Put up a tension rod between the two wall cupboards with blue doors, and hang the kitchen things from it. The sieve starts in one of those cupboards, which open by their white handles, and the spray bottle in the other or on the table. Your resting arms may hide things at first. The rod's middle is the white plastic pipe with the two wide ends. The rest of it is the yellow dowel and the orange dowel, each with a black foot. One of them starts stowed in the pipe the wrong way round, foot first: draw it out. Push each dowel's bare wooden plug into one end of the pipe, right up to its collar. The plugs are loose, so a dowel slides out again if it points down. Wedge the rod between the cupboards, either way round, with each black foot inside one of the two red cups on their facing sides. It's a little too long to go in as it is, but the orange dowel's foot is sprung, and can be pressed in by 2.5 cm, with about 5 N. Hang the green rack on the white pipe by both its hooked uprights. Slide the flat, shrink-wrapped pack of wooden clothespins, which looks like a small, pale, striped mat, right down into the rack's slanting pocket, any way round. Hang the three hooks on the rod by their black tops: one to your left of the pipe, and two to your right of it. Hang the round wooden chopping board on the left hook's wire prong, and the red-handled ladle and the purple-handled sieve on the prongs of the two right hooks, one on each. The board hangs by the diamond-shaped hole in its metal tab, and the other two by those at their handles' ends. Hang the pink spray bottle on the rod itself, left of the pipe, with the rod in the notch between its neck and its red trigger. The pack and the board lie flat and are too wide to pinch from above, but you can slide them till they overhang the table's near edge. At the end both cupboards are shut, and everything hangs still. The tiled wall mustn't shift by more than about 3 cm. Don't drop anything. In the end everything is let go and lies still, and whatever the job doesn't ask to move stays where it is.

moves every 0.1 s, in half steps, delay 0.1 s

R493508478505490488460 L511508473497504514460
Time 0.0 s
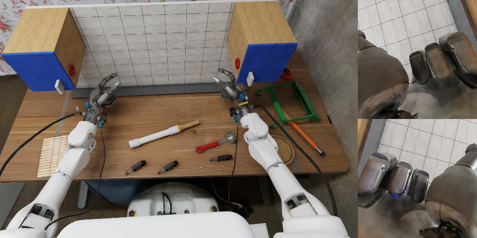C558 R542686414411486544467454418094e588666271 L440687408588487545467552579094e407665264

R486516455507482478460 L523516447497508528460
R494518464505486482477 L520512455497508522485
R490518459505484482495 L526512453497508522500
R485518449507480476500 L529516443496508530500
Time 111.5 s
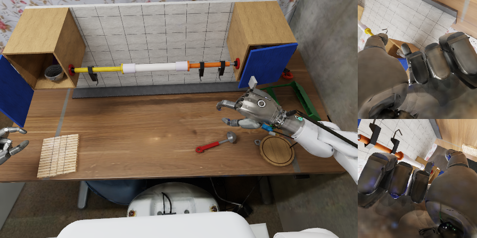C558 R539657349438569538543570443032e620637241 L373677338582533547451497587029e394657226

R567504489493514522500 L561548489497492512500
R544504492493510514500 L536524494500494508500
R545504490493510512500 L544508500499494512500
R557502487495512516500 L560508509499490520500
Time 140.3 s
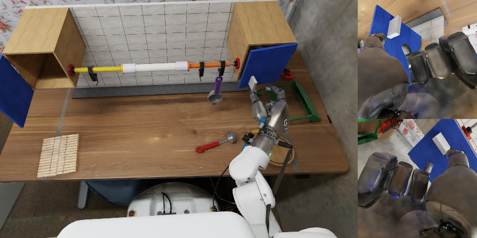C558 R569649365478526594403501477035e574670222 L366643346550587508485500599036e369597239

hold
hold
hold
hold
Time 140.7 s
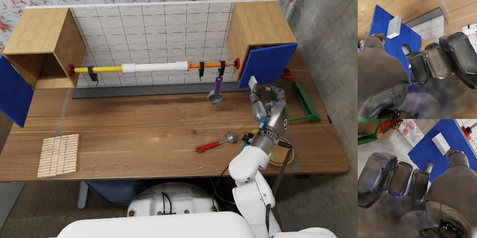C558 R569649365478526594403500477035e574670222 L366643346550587508484500599036e369598239

hold
hold
L498506502503500486500
L494512502505500472500
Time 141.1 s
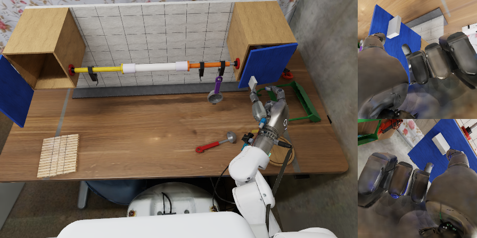C558 R569649365478526594403500477035e574670222 L367642346552585509484499599036e369599239

L486530497502500468500
L486530499504502462500e502604548
Re484502493 L490528505506502456500e507628556
Re482502491 L491530512509502448500e516646571
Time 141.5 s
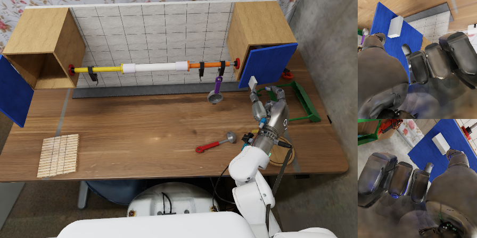C558 R569648365479525594403501478035e574671223 L364644344563577511482500598036e370610243

R491510522 L505532522511504440500e527652592
R486516545 L524530535513508437500e538644612
R485512549 L558532547513512447500e534608588
R488508541 L578530550510512462500e523566551
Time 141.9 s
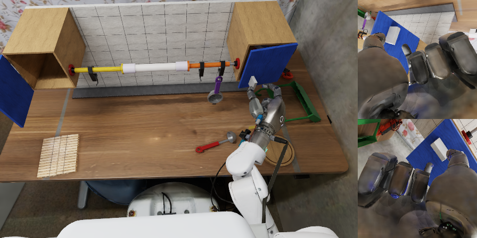C558 R568651370478526594403500477035e571672226 L361649343579559515480501598036e372624247

R492502530 L555526529503506490500
R495502520 L520508505
R497500510 L510506499
R500500504 L504504498
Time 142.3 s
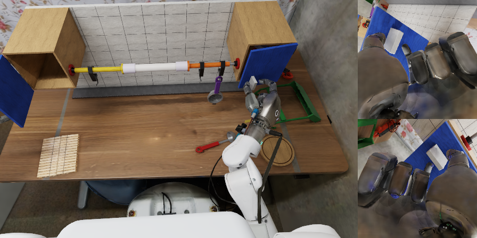C558 R566652375478526594403500477035e570674232 L370653348586550514484500599036e374631251

R500496502500500500470 L500498500500500500469
R500496502500500500469 L498498500500500500469
R500496500502500500492 L498498500500500500492
L496498500
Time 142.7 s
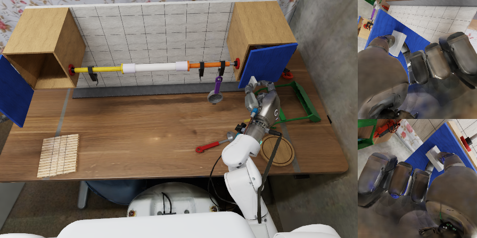C558 R566652376478526594403500477008e570674232 L371653348586550513485500599008e374631251

L496498500
hold
R509498486500484500494 L518498501500484500490
R515498473500470500494 L538498500500468500494
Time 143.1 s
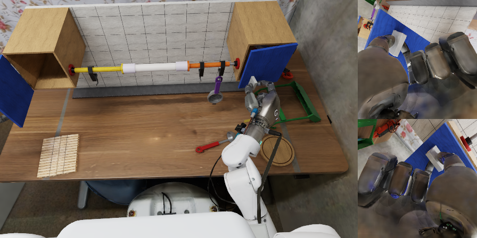C558 R566652376476526594403500475008e571673230 L371653348585550515483500599008e374630248

R526498463500464498494 L560500503498460498494e484406341
R530498463500464498494 L580498506500456498494e503432328
R532498466500464496494 L581492516500448500494e515446327
R534498468500464496494 L573492522498444506494e522454345
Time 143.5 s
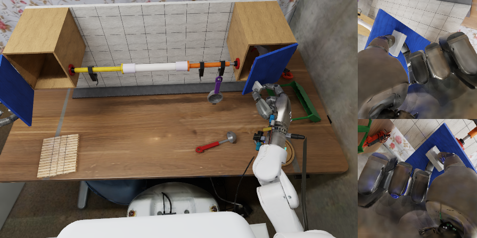C558 R570652370453525585413499452008e584664216 L378653348582547532463500593008e372620228

R538498470500464496494 L563490525498448508494e524466389
R539498472500464496494 L553492527498456504494
R541498476500464496494 L543494528498460500494
R541498478502464496494 L541494530500462500494
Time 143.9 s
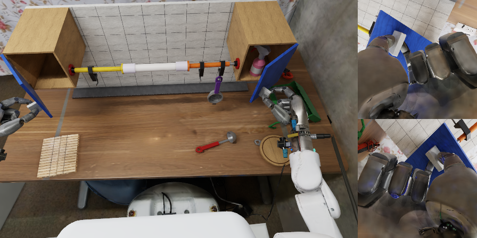C558 R575652364432525569429499430008e594655209 L390653353565550557434500575008e376615208

R543498482502464498494 L536492534500462500494
R543498484500464498494 L534492536502462500494
R543498488500464498494 L532492540502464500494
R542498492502464498494 L530492542502464500494
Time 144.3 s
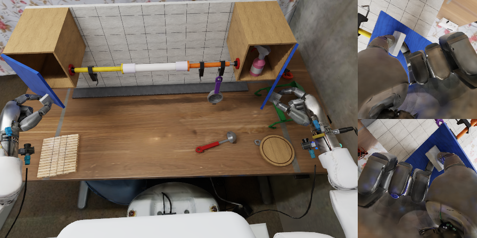C558 R584652360415525545453499412008e604650215 L397653360545550574414501551009e375619214

R542498496502464498494 L526492545502464502494e491556604
R540498498502466498494 L522492547502464504494e536648582
R526498501502480498494 L514492533502478502494
R522498503502484498494 L514492535502478498494e572650550
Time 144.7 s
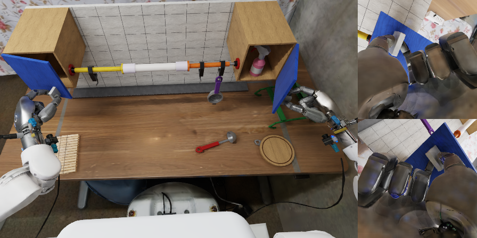C558 R590652358407526526473500404008e611649228 L400653367526551582405500531009e378635229

R522498503500480500494 L510492537502478498494
R522498503500480500494 L508492534502480498494
R518498505500486500494 L507492526502486500494
R514498505502488500494 L503492514502494500494e541540524
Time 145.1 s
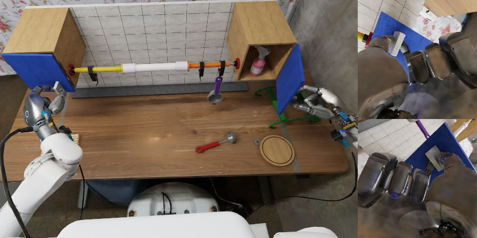C558 R594652358404526514486500401008e614648238 L402653372515551585401500517009e391656237

R516498505502486500494 L502492508e526524505
R516498505500486500494 L500492504
R516498507500486500494 L500492502
R516498507500486500494 L500492502
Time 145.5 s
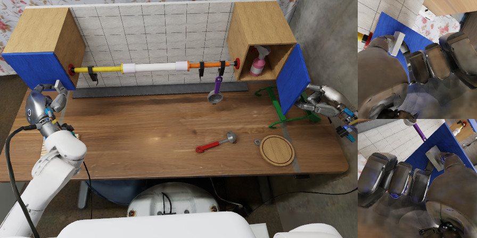C558 R597652359404526505494500400008e614648247 L402653373514551585401500517009e395660239

R510498505502490500494 L500492502e524518497
R504498504 L500492502502500500527e524518497
Re508488502 L500494500502498498527
Re508488496 L500494500502498500519
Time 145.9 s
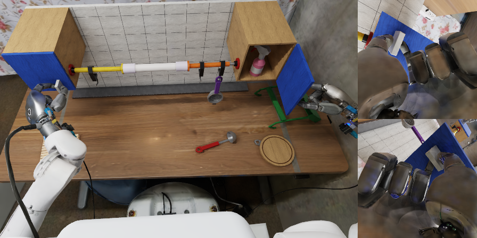C558 R598652359404526500500500400008e614647254 L402652373514550585401500517021e397662238

L500508498
L500510498
L500510498
L500506500
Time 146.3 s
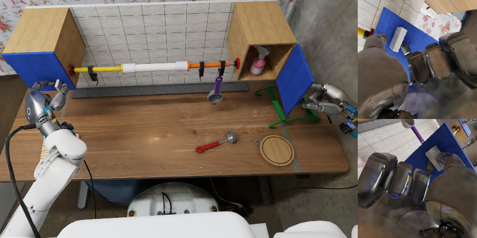C558 R598652359404526500500500400008e615646254 L402651373514549586401500516032e398663238

hold
hold
hold
hold
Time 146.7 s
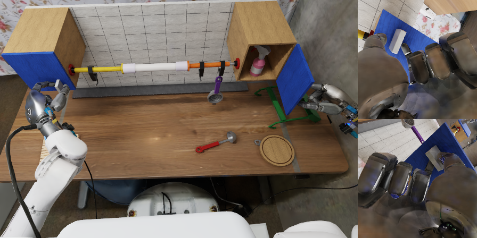C558 R598652359404526500500500400008e615646254 L402652373514550586401500516032e398663237

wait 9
R500498502500502502528 L495484474
R500498502500502502528 L491470447
R500498502500500500519 L492470456
R528494499 L494478458504506504500e497486436
R558486499e514472537 L497482448505514510500e489468403
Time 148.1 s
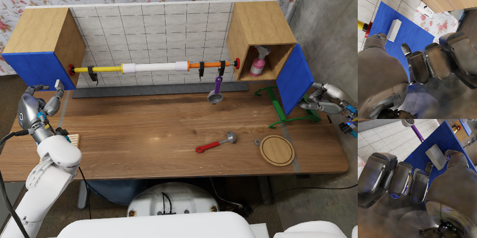C558 R600651359403526499501500400031e616645255 L400646365514549586402498517032e397660229

R554484505e514470533 L498492454502512508500
R536522502498508494531 L500504462503516512500
R526552493498514492531 L504506464511524519500
R509570488500518492514 L500522464507522518500
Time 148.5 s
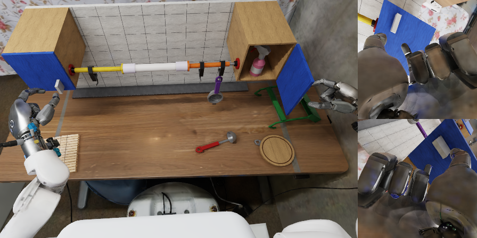C558 R609653359404529505496501400059e617642256 L402644357522545587405488530032e394651213

R491574488500518492500 L496528470503518516500
R477576485500516492500e499506444 L497516474505518516500
R485546487500510494500e502498464 L495514484501510510500
R481554483498508494500 L497514484501510510500
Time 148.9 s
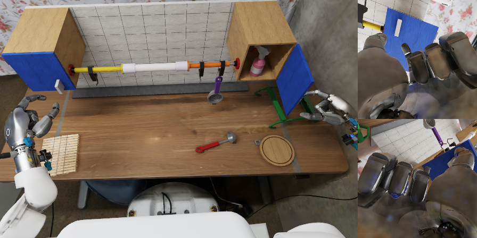C558 R607666358407534516484503401060e616645248 L401648353527545585411478540032e391640201

R479560489502512492500 L505506480507516512500
R477572485500516492500 L499514476505518514500
R485544489500510496500 L495512484502510508500
R485542489500510496500 L497510484503512510500
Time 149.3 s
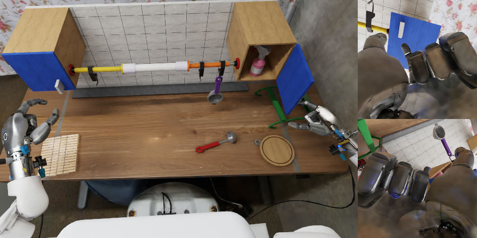C558 R603676357411539523476505403060e615647242 L402649349532544584417470547032e389635198

R480554493502516492500 L503506480507516512500
R473570487500518492500 L497514476505518514500e496482492
R483540489500512496500 L497510486504510508500
R478534495500514496500 L495510484503510510500
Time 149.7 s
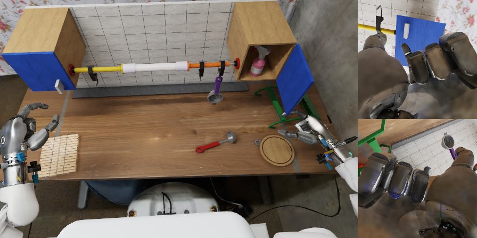C558 R599688355416544532467507406060e612650234 L403651346538543582425462554032e388632196

R470546500498522492500 L503508478507516512500
R458556494496522492500 L499510478507518514500
R452546496496526492500 L497512476507520516500
R446540501497528490500 L497512472509522518500
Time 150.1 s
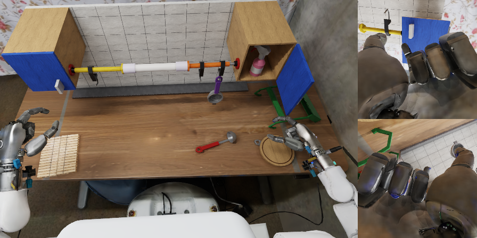C558 R593699356427551545452508413061e605653223 L405652341544543579438451561032e387630197

R452526500498520494500 L495512478505516514500e500506506
R444512505496522494500 L495512478505518514500e502514508
R435510513495530490500 L499506472511524517500
R440498507498520496500 L495504484507514512500
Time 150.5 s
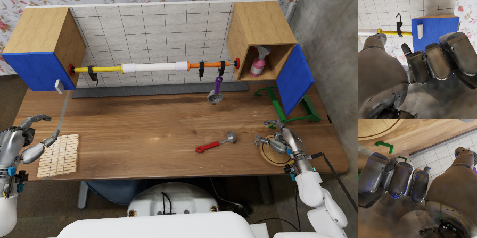C558 R585704358439558554439510421061e597656214 L405655336550544574452442566032e386630199

R443478511498518498500 L495506486505514512500
R447470519494526492500e457516484 L503506476509522514500e501524520
R441464517498522496500e462516492 L495504482507516512500e509534514
R447452519498522500500 L493504484509514512500
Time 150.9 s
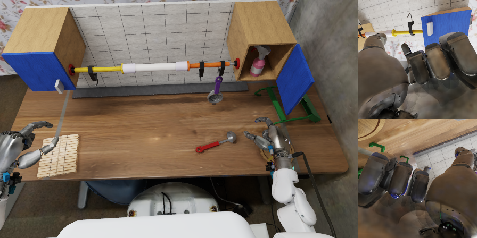C558 R575702361452563562427511432061e587660210 L406657331555546570467435569032e384632204

R459444524496528498500 L501504476511522517500
R461444522500522502500 L497502482507516512500
R467442522500522504500 L492496496504506504500e520538507
R479440525498528504500 L498496500e528546499
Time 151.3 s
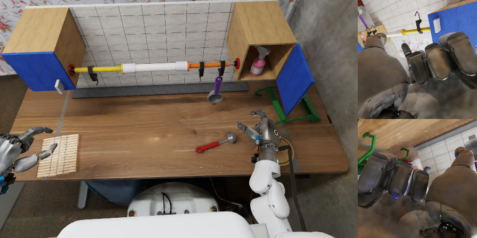C558 R570693365468566568415512448061e578666214 L406659327559548565482430569032e384636208

R475436527502522506500 L496490504
R478438529502518506500 L498490502
R490436530498522504500
R490424536500522506500 Le514520499
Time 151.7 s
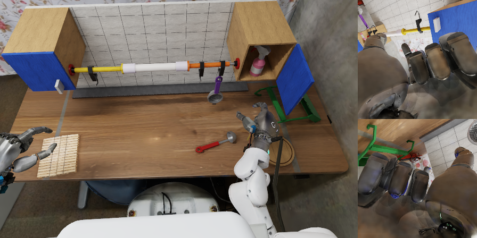C558 R569681369479567571407510464061e570672227 L406658327559547566481429568032e387641208

R490424540500520508500 Le516522499
R498426540500518506500e456516618 L498496502
R502424544500516504500e417510602
R492462530498510508500
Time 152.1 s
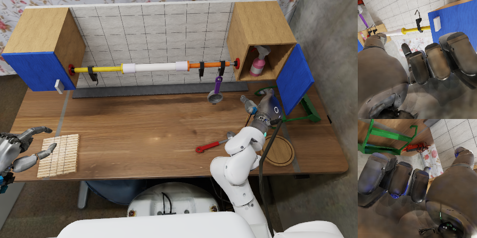C558 R571665376489567573403508478061e562676248 L406658327559547566481429568032e388642208

R494468530498510508500
R510450531496516504500e428488574
R508440536498516506500e402480575
R503466528498510508500
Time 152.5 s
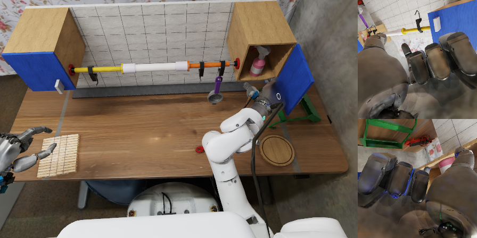C558 R571656382494568573401505487061e548675261 L406658327559547566481429568032e388643208

R507474522498510506500
R511472519498510502500e436476535 Le508508498
R507472520498508504500e440474531 Le508508498
R507480514498508504500
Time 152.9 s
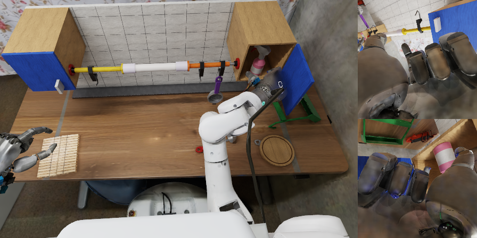C558 R573651385497569572400503493061e537671268 L406658327559547566481429568032e389643208

R505484512498506502500
R504486508498504502500
R504488508
R504490508500504502500e503492524
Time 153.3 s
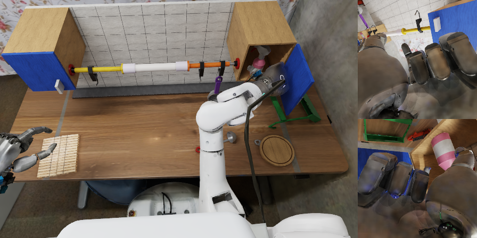C558 R574647387498570571400501496061e532668273 L406658327559547566481429568032e389644208

R504490506e505492524
R504486508500504500500
R504492504
hold
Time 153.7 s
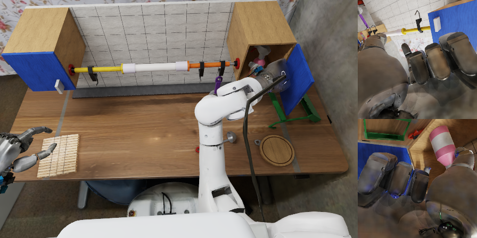C558 R574644389500570572400501499061e532666277 L406658327559547566481429568032e389644208

hold
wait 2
R491524516
R484544529
R491536526
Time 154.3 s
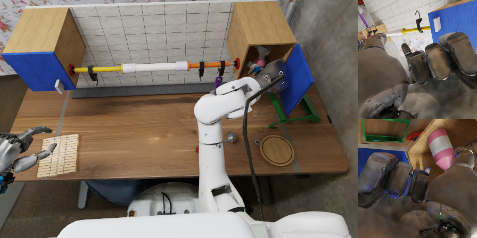C558 R573650392499570571400499499061e532666278 L406658327559547566481429568032e389644208

R499516516
R502502508e490496501
Re484496497
R500500498500500500460
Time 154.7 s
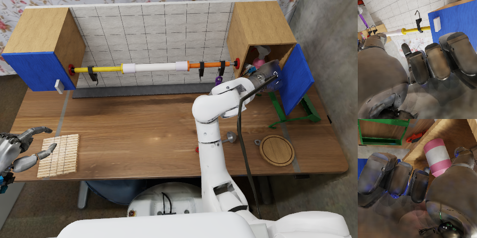C558 R572652394500570571400501499061e534667278 L406658327559547566481429568032e389644208

R504500496500502500460
R502500498500502500462
R502500498500500500466
R502500498500500500466
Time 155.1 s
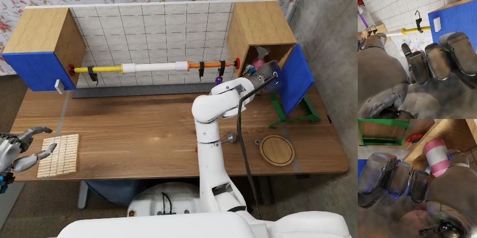C558 R572652394500570571400501499037e533666278 L406658327559547566481429568032e389644208

R502500500500500500466
R503490486
R503480474
R502484460
R500494458
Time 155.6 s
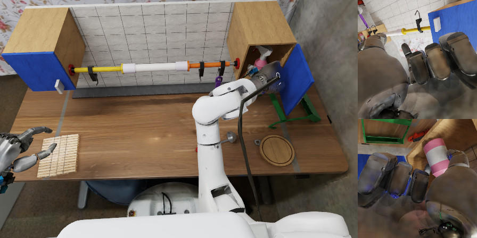C558 R573649389500570571400501500037e531667275 L406658327559547566481429568032e389644208

R500498460
R497498478
R497498482
R497498480
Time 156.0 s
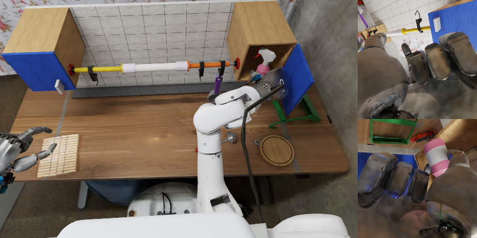C558 R574649383500570571400501500037e531668270 L406658327559547566481429568032e389644208

R499496480e511508491
R499498484e512506495
R499496486
R499496484
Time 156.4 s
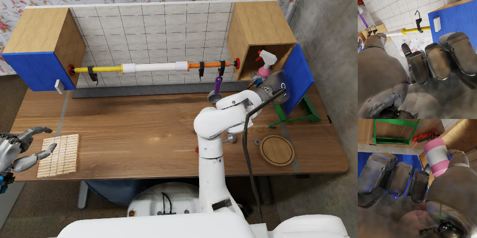C558 R574649380500570571400501499037e532669268 L406658327559547566481429568032e389644208

R499496484
R499498490
R496498496
R496498498
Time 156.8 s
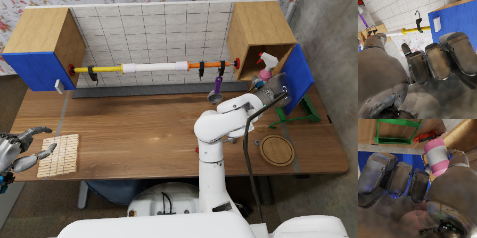C558 R574649377500570571400501500037e532670266 L406658327559547566481429568032e389644208

R498496500
Re506502506
hold
R500496500
hold
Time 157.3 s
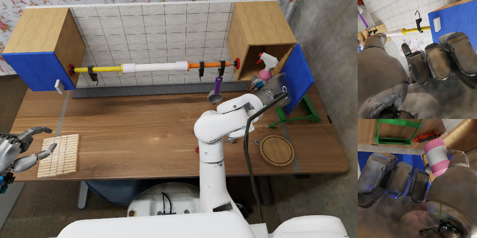C558 R574649377500570571400500499037e532670266 L406658327559547566481429568032e389644208

hold
hold
R480522493496488500490 L486480505497490490535
R461542486494476500490 L471462511493482480535
R465544482494478500490 L480470505493486484516
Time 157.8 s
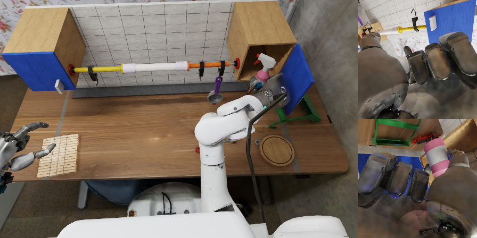C558 R571651377495571570400500494037e534671264 L403654329558544568474431567057e390643206

R467542480494476498490 L482472507493488484500
R459548480492472500490 L475464511493484478500
R469542480492478498490e525510445 L482474507495486482500
R465540482494476498490e515506441 L488482507491488482500
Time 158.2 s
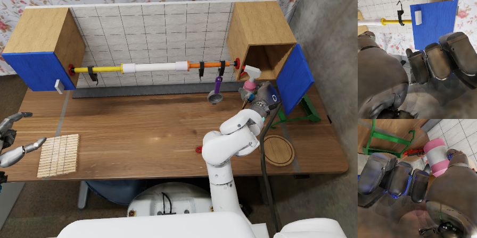C558 R563660374483574565403499476037e544675254 L397648331556539573457439566066e391640200

R455546482494472502490 L483482513489488477500
R467542480494480500490 L489488509491490482500
R467536482496480500490e517500449 L491498512489492481500
R453540484496472502490e519498445 L491502516487492475500
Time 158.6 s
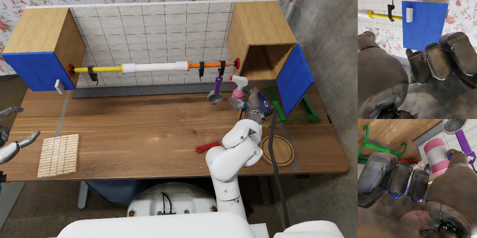C558 R555667371472576559409498459037e548676244 L393644333555536575443451566066e392637196

R463540482494478502490 L495506512489494479500
R467536482496480500490 L501514512487494479500
R453536486498474504490 L497520518485494475500
R461532484496478502490 L503520514487496479500
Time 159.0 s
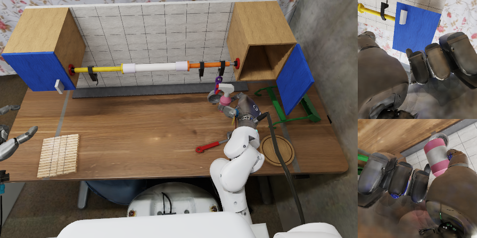C558 R542676368457576549420493441037e553676235 L390646337557532576431469565066e392635194

R465528482498478502490 L507522514487498479500
R447530481498474506490 L507526518485498475500
R461530482496480504490 L509526514487500479500
R461524482498480506490 L515526513487502479500
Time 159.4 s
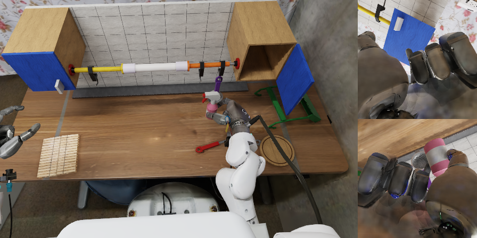C558 R533681365449575541429490430037e558675230 L390650340560530574426484566066e392634194

R449524477500474508490 L517530517485500475500
R459522478498478506490 L519528515487502479500
R461520478498480508490 L529530514487504477500
R447518475497476512490 L531536516483504473500e502508506
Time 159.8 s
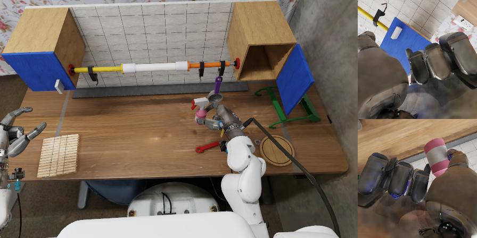C558 R523684361438572531443485419037e562674226 L392656342564527572425503566066e391634195

R461518478498480508490 L531528512487504479500
R463512478499480512490 L535528512489506477500
R449508473499476518490 L543538514485508471500
R467510480497484510490 L536530510489506481500
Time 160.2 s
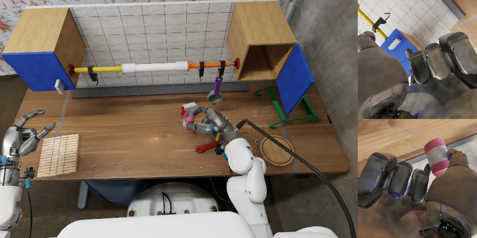C558 R512685357426565520459480411037e564673224 L398662345571522567429522567066e391636196

R469504482497484512490 L540528510489506479500
R449492475499476520490 L549538515484508469500
R447486481499474526490 L563544515482512467500
R456480492497478526490 L567540513484514467500
